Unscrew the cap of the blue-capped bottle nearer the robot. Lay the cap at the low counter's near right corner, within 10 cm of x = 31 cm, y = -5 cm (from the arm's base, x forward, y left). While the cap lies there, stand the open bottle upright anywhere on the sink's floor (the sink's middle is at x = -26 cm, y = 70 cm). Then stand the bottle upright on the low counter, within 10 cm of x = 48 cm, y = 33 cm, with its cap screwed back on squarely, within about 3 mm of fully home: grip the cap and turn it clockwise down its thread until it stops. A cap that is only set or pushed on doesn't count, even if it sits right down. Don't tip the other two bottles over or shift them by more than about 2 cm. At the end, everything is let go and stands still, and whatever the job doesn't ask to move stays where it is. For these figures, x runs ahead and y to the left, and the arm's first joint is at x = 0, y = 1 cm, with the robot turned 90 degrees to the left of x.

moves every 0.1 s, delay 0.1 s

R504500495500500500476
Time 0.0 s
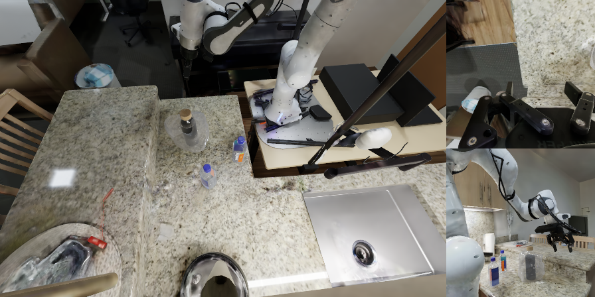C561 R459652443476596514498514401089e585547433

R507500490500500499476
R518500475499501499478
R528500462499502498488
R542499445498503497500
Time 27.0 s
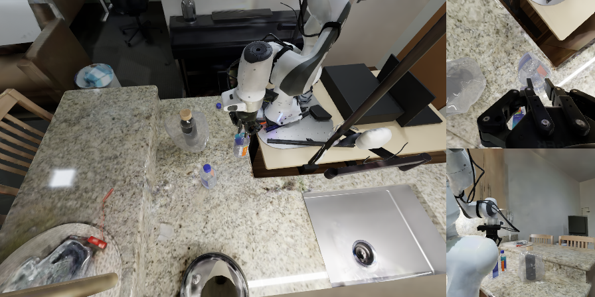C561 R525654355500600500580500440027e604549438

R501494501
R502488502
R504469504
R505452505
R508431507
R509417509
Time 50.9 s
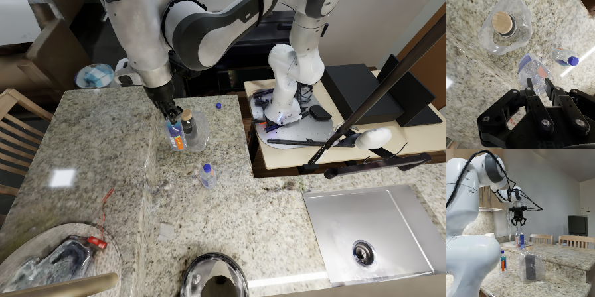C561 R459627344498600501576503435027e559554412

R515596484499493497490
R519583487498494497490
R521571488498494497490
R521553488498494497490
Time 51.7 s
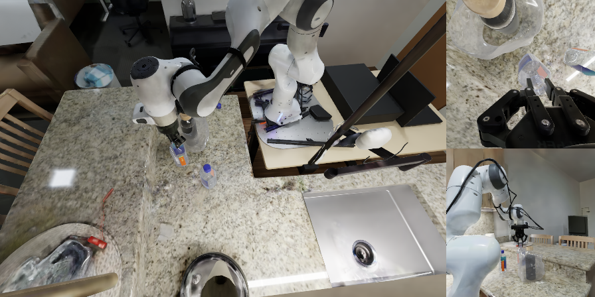C561 R457657343498600502576503435027e554558407

R522514488498494497490
R522515488499494497490
R522515488499494497490
R520513489499495498490
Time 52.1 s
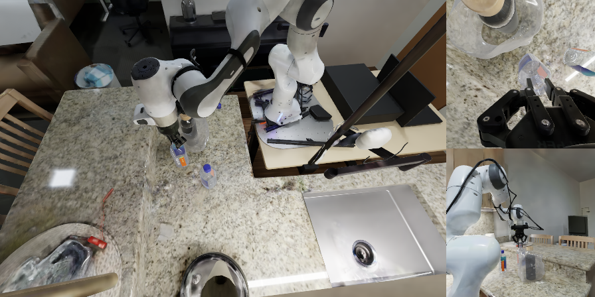C561 R459658342499600501578502437027e554558406

R515508492499496499490
R508503496
R503498500
R501496502
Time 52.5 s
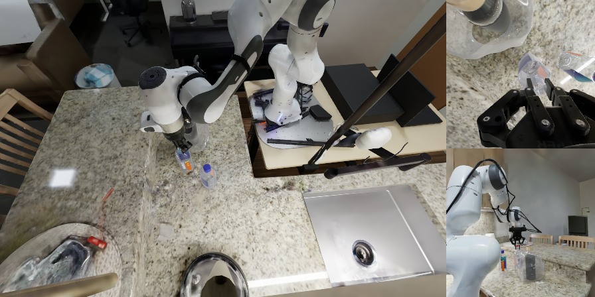C561 R463662339500600501580500440027e555558406

R500496502
R500497502
R500499502
R499500502
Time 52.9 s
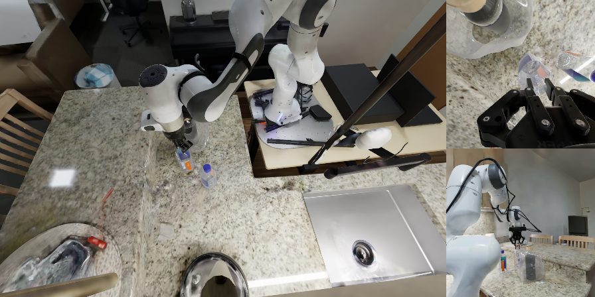C561 R463660339500600500580500440027e555557407

R499501502
hold
hold
hold
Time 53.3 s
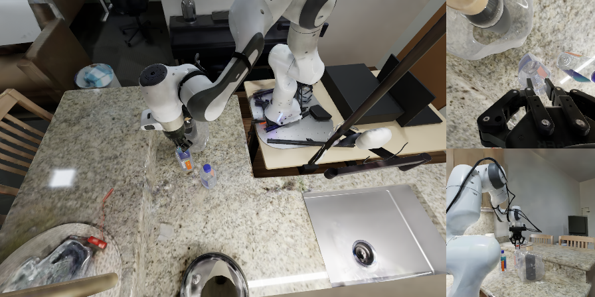C561 R463660340500600500580500440027e555557407

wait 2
R499506499
R499513499
R499518499
R499523499
R498521498
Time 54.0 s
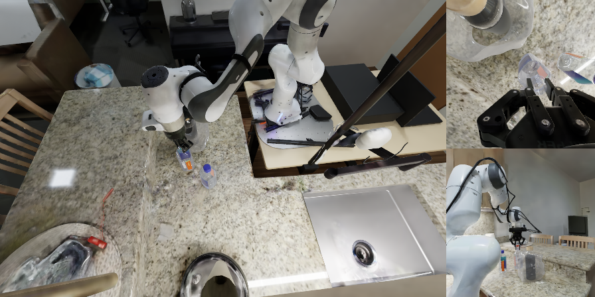C561 R463663341500600500580500440027e555558406

R498519497
R497513496
R497508496
R497505496
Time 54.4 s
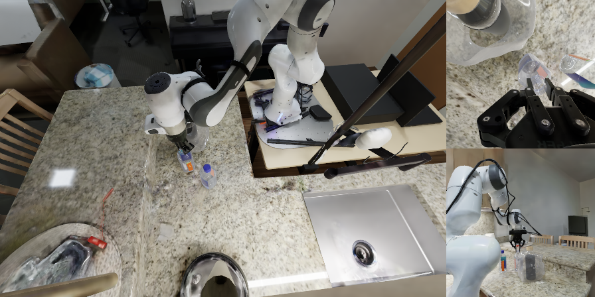C561 R463667341500600501580500440027e555558406

R497503496
R497503496
R498503496
R498503497
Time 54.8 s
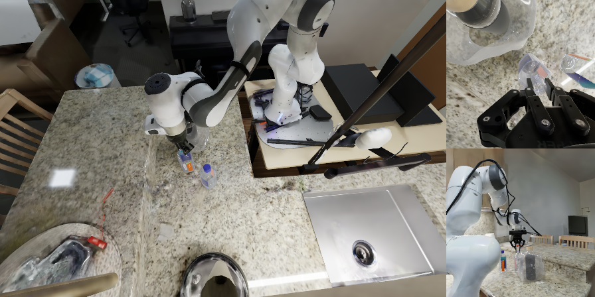C561 R463667341500600500580500440027e554558405

R498502497
R498501498
R499501498
R499502498
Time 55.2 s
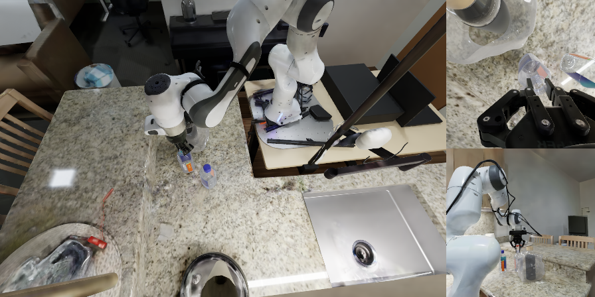C561 R463667340500600500580500440027e554559405

hold
hold
hold
R501501501
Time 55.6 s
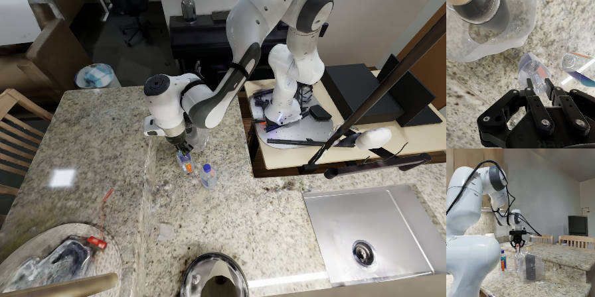C561 R462667340499600500580500440027e554559405

R501501501
R501501501
R501501501
R501501501
R501501501
R501501501
R501501501
R501501501
R501501501
R501501501
R501501501500500499537
R501501501500500499537
R501501501500500499537
R500500501500500500529
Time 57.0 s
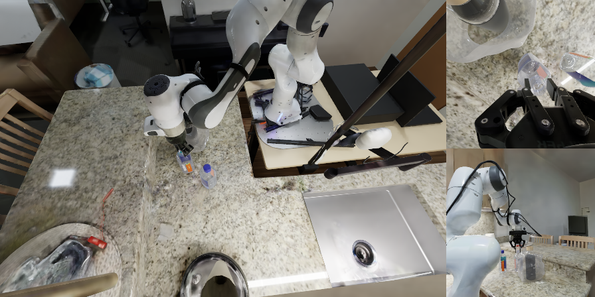C561 R463668340500600500580500440044e554559405

R500498501500500500520
R499497501500500500511
R500497501
R500498500
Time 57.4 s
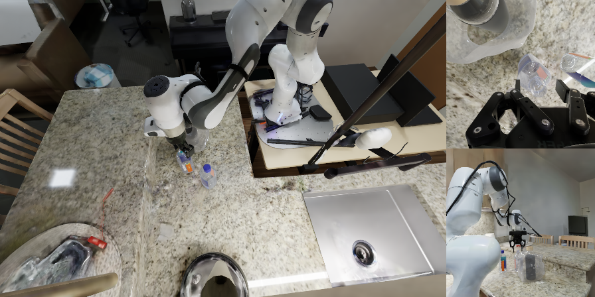C561 R462668340500600500580500440064e553559404

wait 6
R500492501
R500486501
R501468502
R502453505
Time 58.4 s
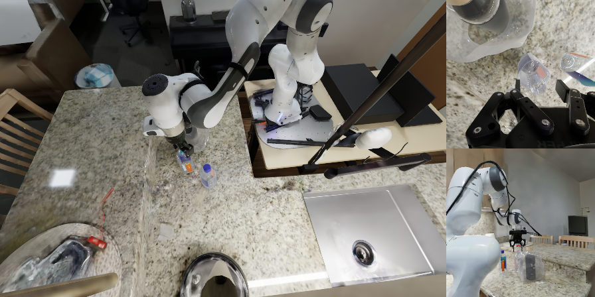C561 R462666339501600500580499440064e554558406

R507445518
R511444532
R519455556
R525466575
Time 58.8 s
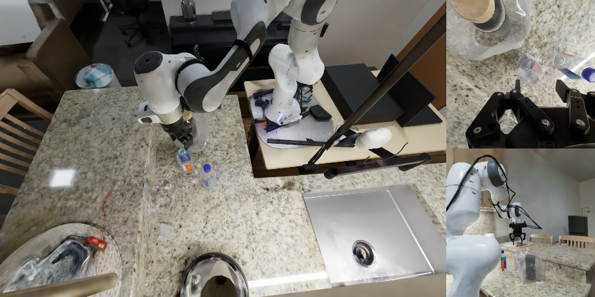C561 R464649344502600499580498440064e559554412

R533482590
R539492596
R543499598
R544502596
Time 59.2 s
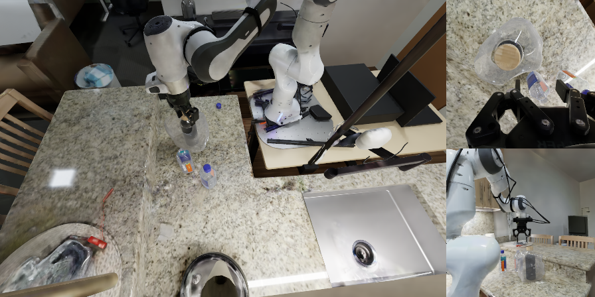C561 R471644370503600501579498439064e571549427

R544503594
R543503592499499503500
R542503591499499504500
R542503590498499504500
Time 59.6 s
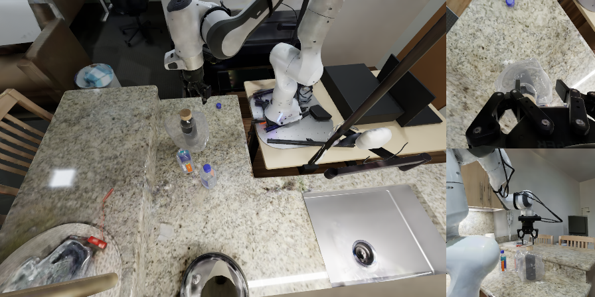C561 R480644398503600502579499439064e586548442

R541507586498498503500e568516542
R540510582498498503500e565519534
R536521573499498503500
R531531565500499503500
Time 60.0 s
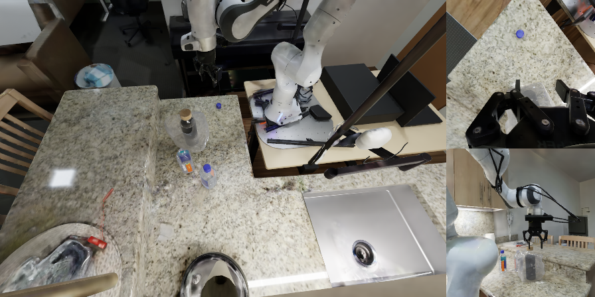C561 R490646424503600500579498439064e601551452

R525546551500499503500
R518558540499499504500
R512572526499498504500
R508582516500498503500
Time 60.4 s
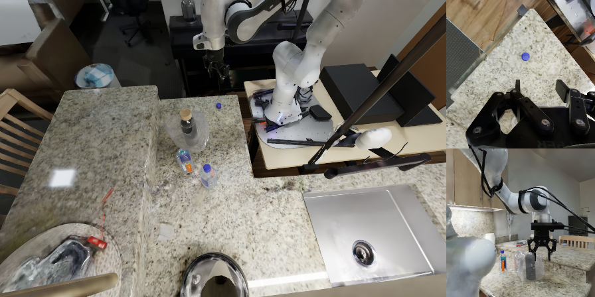C561 R497660439502600500579498439064e606553454

R503584508500498502500
R500584505
R497573504
R495563503
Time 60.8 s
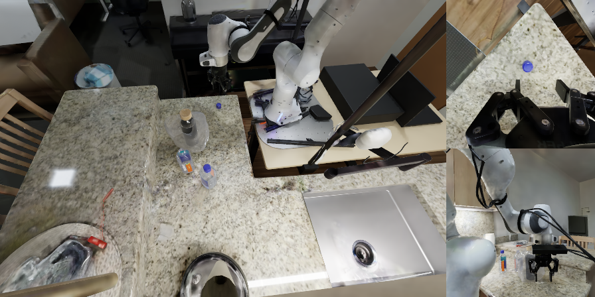C561 R499682440501600498579498439064e596550451

R494546502
R494533500
R495519499
R495510499
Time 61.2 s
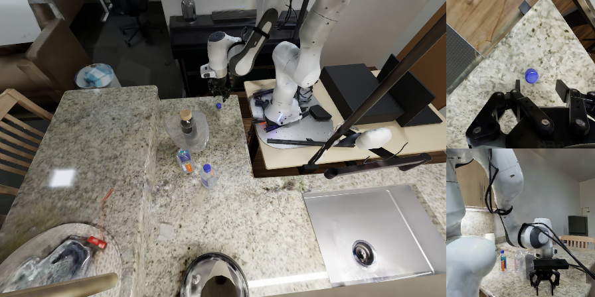C561 R499694441503600501580498440064e584548447

R495504498
R494502498499500503500
R494501497499500503500
R495501497
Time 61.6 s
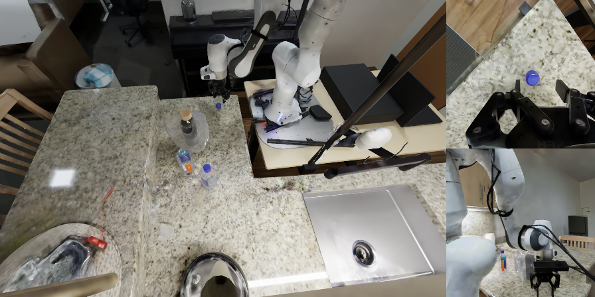C561 R499694441502600501580499440064e581548446

R497502498
R499502498
R500502499
R501501499
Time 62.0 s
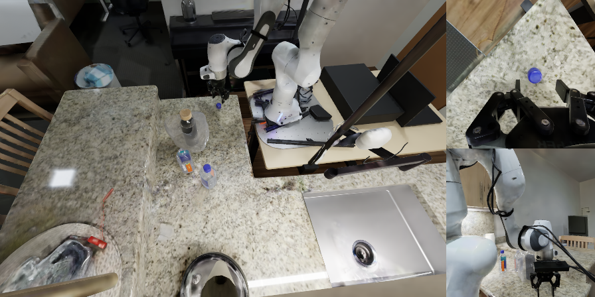C561 R498695441500600500580500440064e581548446

hold
hold
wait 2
R500507501
R500514501
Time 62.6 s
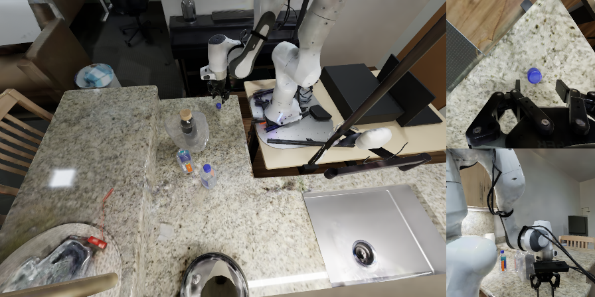C561 R498695441500600500580500440064e579548445

R500524501
R500530502
R499530502
R499527504
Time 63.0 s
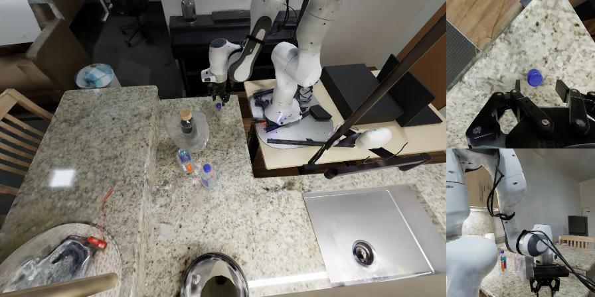C561 R498701440499600498580500440064e573549442

R498518504
R498510504
R497504503
R496500502
